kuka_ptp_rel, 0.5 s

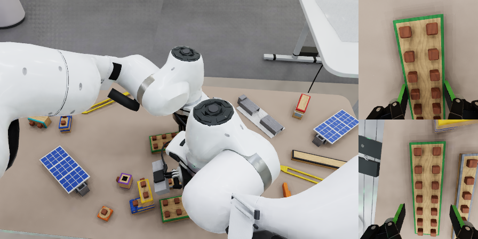R joints 37 -7 12 -141 1 134 -57, 307 -62 58, -1 0 -100, 96 27 -1, 81. L joints -21 28 -20 -100 12 128 30, 520 -2 15, 0 0 -100, -96 -27 0, 64. Camera 7 -29 738, 63 5 -77, 8 -100 0

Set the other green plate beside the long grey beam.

R: PTP_REL {A1 0.27, A2 -5.75, A3 -0.24, A4 -3.78, A5 1.45, A6 -1.91, A7 -1.10}
R: GRIP(48.0)
L: PTP_REL {A1 -0.09, A2 0.02, A3 0.10, A4 0.09, A5 -0.06, A6 -0.10, A7 0.03}
L: GRIP(81.2)
